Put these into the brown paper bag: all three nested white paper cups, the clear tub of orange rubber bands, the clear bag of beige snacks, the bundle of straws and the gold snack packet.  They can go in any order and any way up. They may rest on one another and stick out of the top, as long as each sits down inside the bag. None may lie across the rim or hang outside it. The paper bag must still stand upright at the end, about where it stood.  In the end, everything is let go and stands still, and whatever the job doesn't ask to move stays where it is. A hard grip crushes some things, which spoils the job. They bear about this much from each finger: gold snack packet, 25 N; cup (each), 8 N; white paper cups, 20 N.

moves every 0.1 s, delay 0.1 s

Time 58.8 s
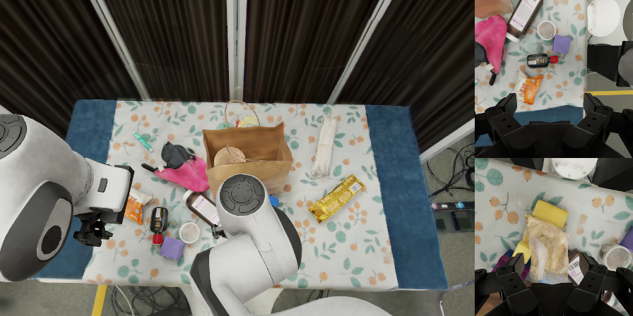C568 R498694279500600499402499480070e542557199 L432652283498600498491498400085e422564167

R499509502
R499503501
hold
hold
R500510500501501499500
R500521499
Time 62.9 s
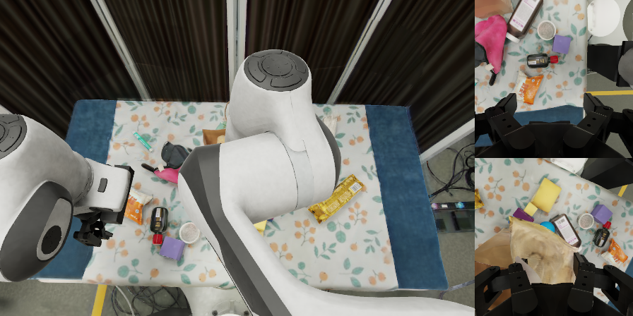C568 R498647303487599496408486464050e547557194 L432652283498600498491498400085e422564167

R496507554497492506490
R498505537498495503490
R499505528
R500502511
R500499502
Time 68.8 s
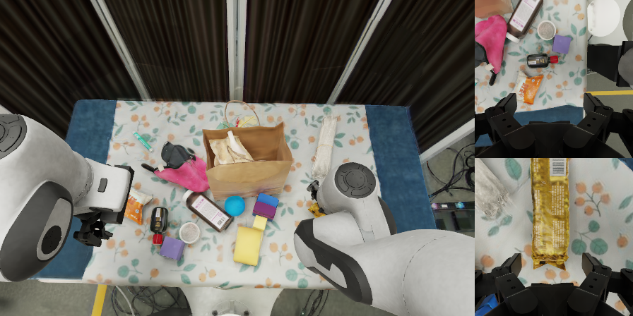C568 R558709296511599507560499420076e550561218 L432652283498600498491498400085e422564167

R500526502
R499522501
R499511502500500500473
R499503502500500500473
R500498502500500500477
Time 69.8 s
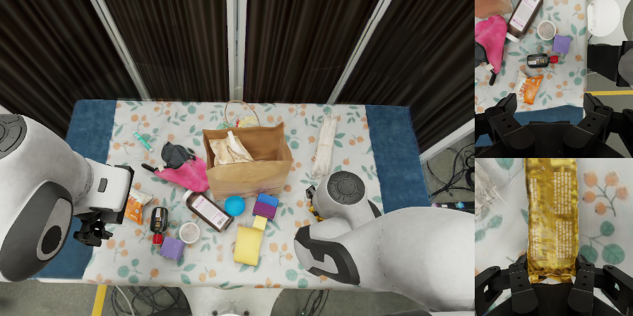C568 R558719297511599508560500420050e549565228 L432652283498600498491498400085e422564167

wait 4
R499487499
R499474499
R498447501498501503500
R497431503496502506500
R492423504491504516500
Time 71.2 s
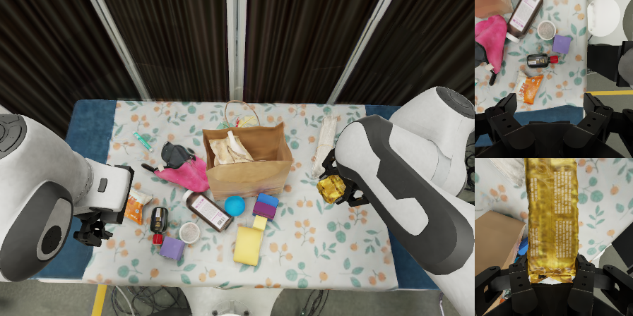C568 R550667300465593488545506411050e554557201 L432652283498600498491498400085e422564167

R478429514488508529500
R477429515489509530500
R471431519490510530500
R467434521490510530500
R456448527491510528500
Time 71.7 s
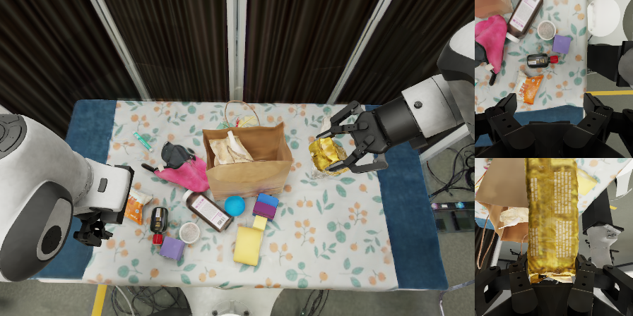C568 R537631308419557484524507403050e556559210 L432652283498600498491498400085e422564167

R449459532492510528500
R448485531495507520500
R452504529497504513500
R467513522499502506500
R479510515500501503500
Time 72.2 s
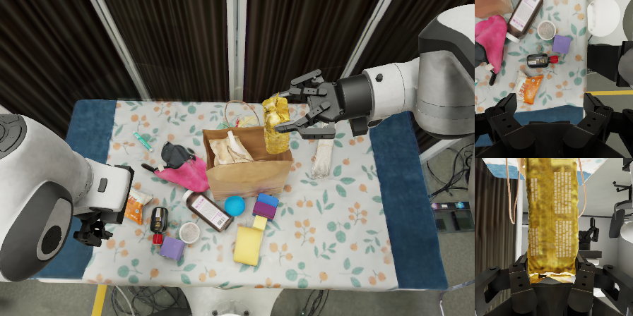C568 R513622324403522492509503400050e554562220 L432652283498600498491498400085e422564167

R495501506
R499495501
R500495499
R500496499
R500496499
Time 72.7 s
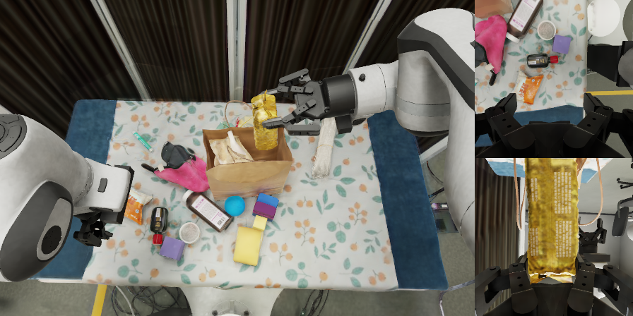C568 R509624327402521493508503400050e553563224 L432652283498600498491498400085e422564167

R500496499
R500496499
R500498500
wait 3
R502511501
R504523501
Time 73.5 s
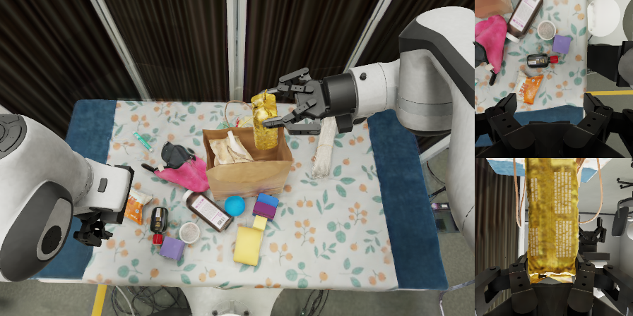C568 R509624326402521492508503400050e553563224 L432652283498600498491498400085e422564167

R506536502
R507540502
R506540502
R504540502
R503540502
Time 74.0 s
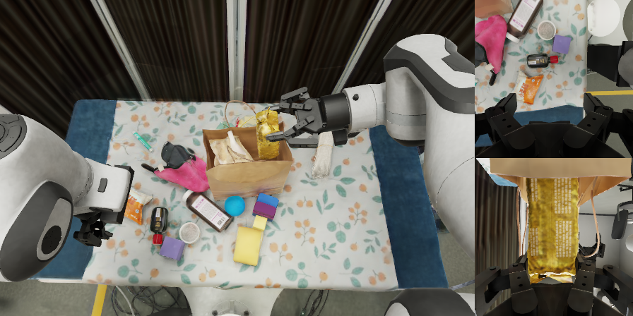C568 R512642327402520492508503400050e554567232 L432652283498600498491498400085e422564167

R502539502
R502531502
R501523502
R500509502501500500508
R499502501501500500508
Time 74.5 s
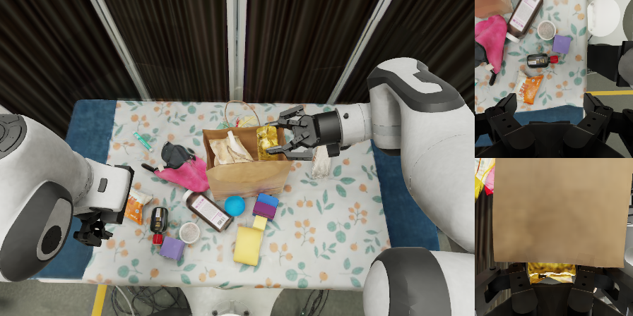C568 R514658328402520492508503400051e554573240 L432652283498600498491498400085e422564167

R500499500500500500506
R500500500
hold
hold
hold
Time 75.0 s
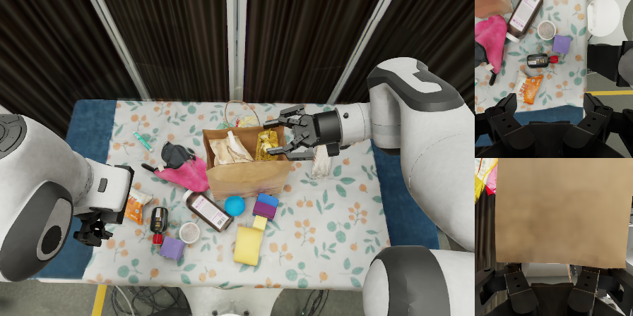C568 R513658328402520492508503400058e554573240 L432652283498600498491498400085e422564167

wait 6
R509492501
R517483501
R536469505501496497500
R547464508502493493500
R556477520505483484500
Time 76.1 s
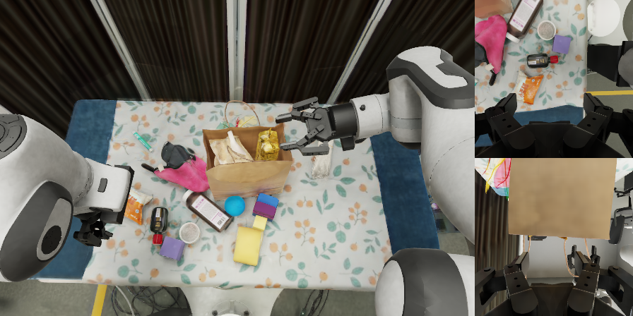C568 R523650329403524490511504401058e557573240 L432652283498600498491498400085e422564167

R554495525507477479500
R534506522504482484500
R530517524506483485508
R522514512506488489508
R529520522508483484506
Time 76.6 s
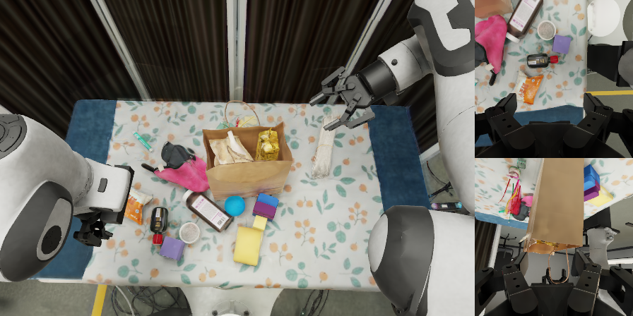C568 R545650339421553468542507410063e561585252 L432652283498600498491498400085e422564167

R518514515506487490500
R526530525510482484500
R529542529515476481500
R533555537520472476500
R523556535521473478500
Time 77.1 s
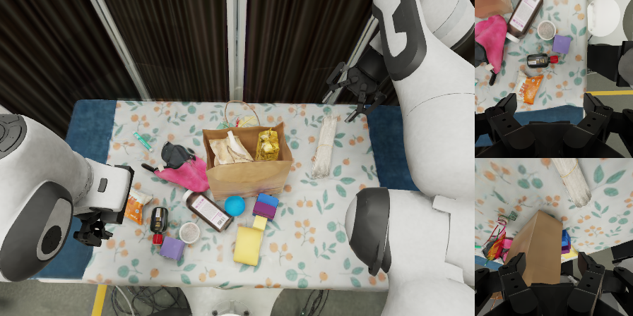C568 R560667351455580460573507432066e561601263 L432652283498600498491498400085e422564167

R523558531523474482500
R522558527523475484500
R517555521517483490500
R512550516512489494500
R508534511506495498500
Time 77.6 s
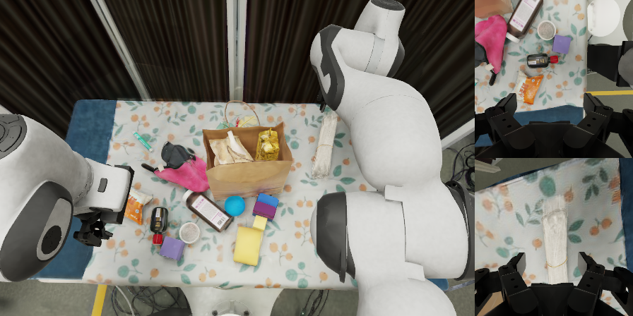C568 R570697366494598483595501469066e550601264 L432652283498600498491498400085e422564167

R504523507503498499500
R499509502
R500501502
hold
hold
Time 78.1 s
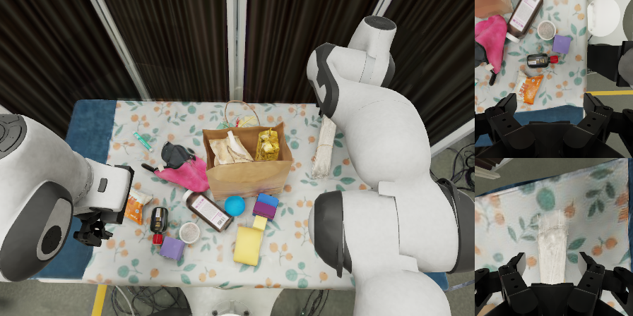C568 R572705369496599487596501472066e550604266 L432652283498600498491498400085e422564167

hold
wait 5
R500510499
R501520499
R501531500
R500532501
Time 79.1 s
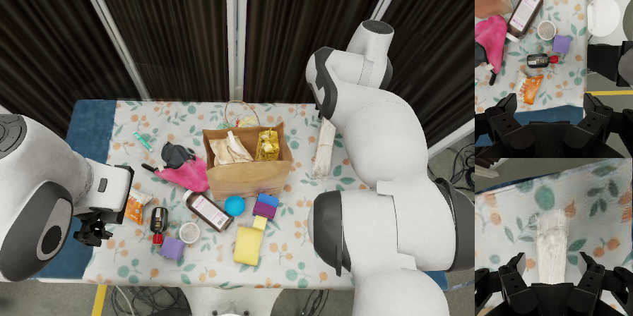C568 R572710368496599486596500472066e550606266 L432652283498600498491498400085e422564167

R500526502
R500520502
R500511502500501500460
R500504502500501500460
R499499502500500500460
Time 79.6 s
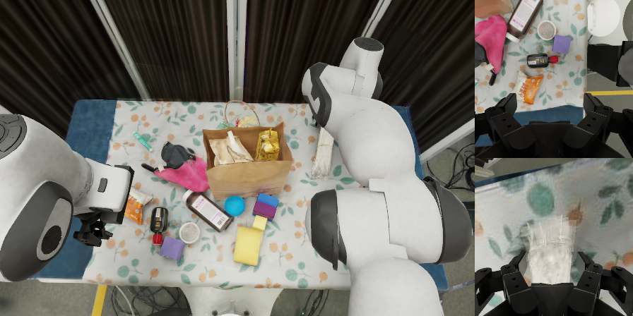C568 R573721368496599486596500472058e551611268 L432652283498600498491498400085e422564167

R500499501500500500462
R500501500500500500471
R500501500500500500480
R501502500500500500484
R501502500500500500484
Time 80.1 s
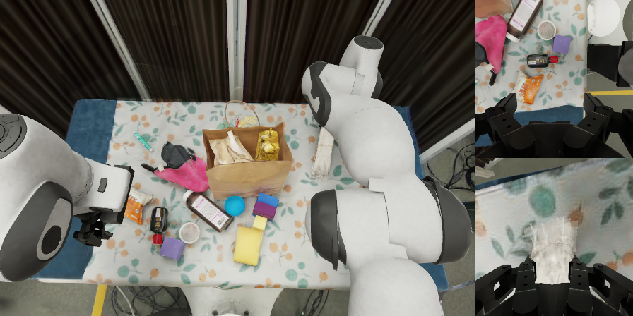C568 R572720368496599486596500472032e550611268 L432652283498600498491498400085e422564167

R500501500500500500484
hold
R500488500
R500475500
R498450499502499500490
R496433496505499499490
R492427492511497497490
R489431489516496496490
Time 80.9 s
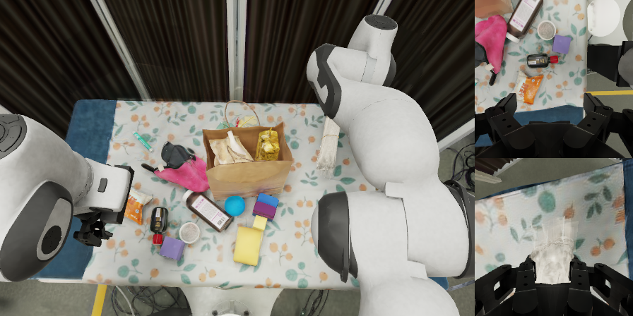C568 R572699369498600492596500473031e550598261 L432652283498600498491498400085e422564167

R484435486521495495490
R484434485523494495490
R481433483525494495490
R479435482525495496490
R476438480526495497490
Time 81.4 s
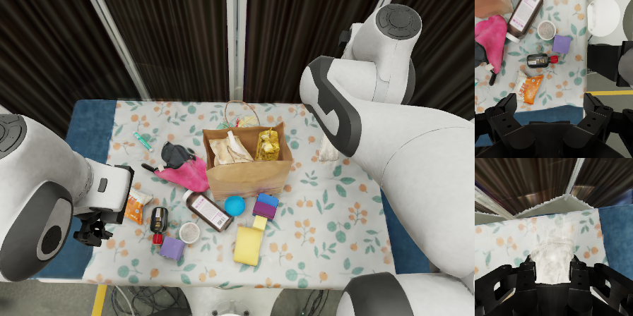C568 R563663365506594533599500483031e547569234 L432652283498600498491498400085e422564167

R474439478525494497490
R472440476525494498490
R470441476525495499490
R470450477523495499490
R480471482515497499490
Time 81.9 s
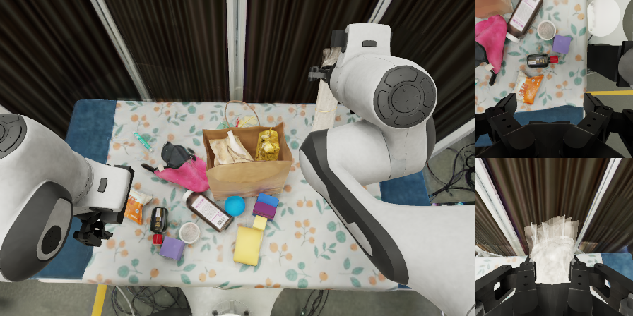C568 R548630355504569572600500495031e552557205 L432652283498600498491498400085e422564167

R485476488512499500490
R484477489511498500490
R479473487512498500490
R483481488509499500490
R486488492507499500490
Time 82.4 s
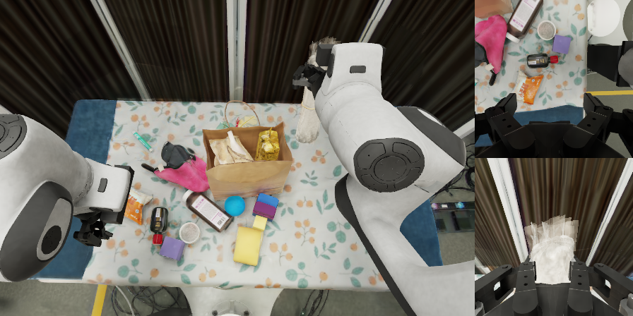C568 R538618349500552586600500500031e550556196 L432652283498600498491498400085e422564167

R493495492506499500490
R489494488506499499490
R484485486510498499490
R484479489512498501490e517500482
R468480478517497502490e522501469
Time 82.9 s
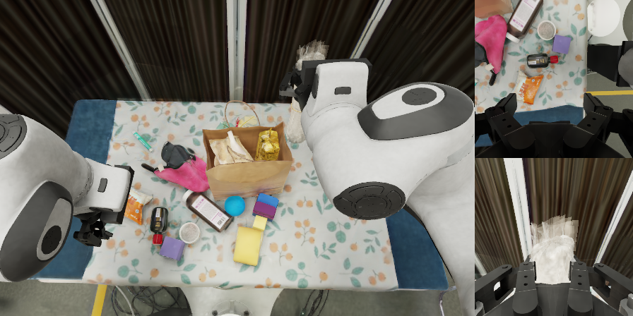C568 R530614344498542591600499503031e549556192 L432652283498600498491498400085e422564167

R454486466520496502490
R446501460517497502490
R457513465511499501490
R476517482504501500490
R481511488
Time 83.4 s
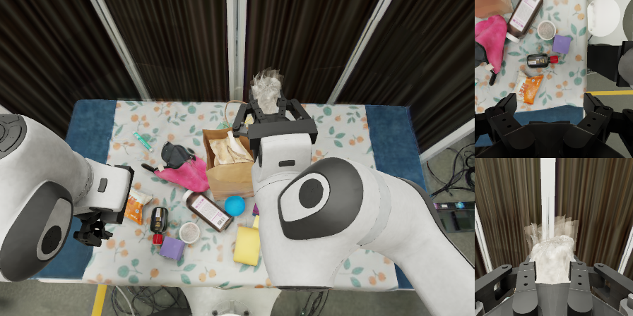C568 R508614330492519598600499508031e555557179 L432652283498600498491498400085e422564167

R493502494
R501498498
R502495499
R501496499
R501497499
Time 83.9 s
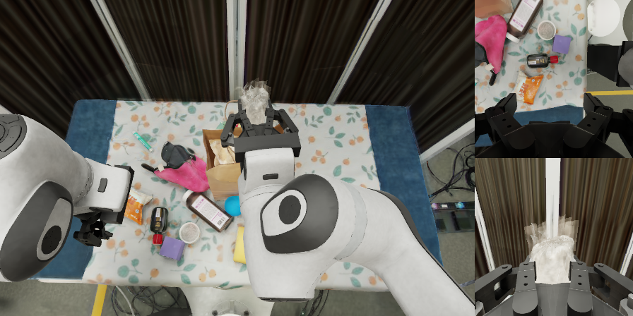C568 R505616328492518598600499508031e554557179 L432652283498600498491498400085e422564167

R501497499
R501498499
R501499500
hold
hold
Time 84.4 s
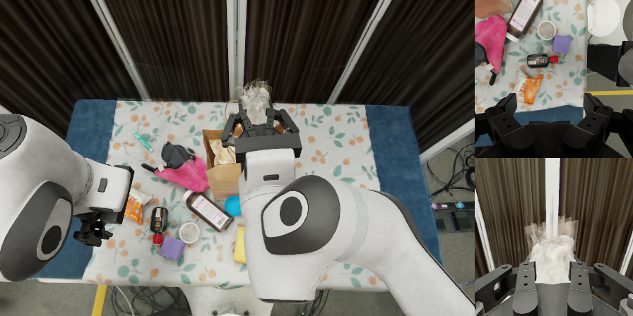C568 R505616327493518598600500508031e554557178 L432652283498600498491498400085e422564167

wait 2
R499511499501499501490
R500522499
R500534499
R500536499
R500534499
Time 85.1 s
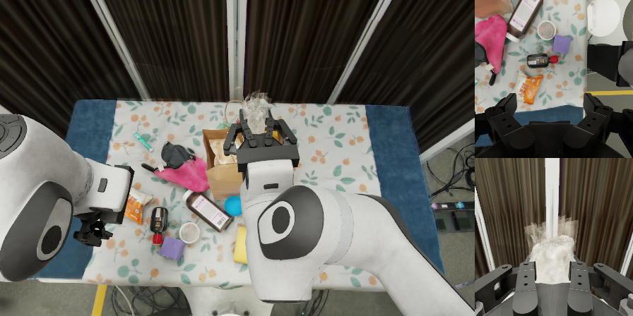C568 R505626327492517598600500508031e554557182 L432652283498600498491498400085e422564167

R502534499
R503533500
R502533500
R502535499
R502534499
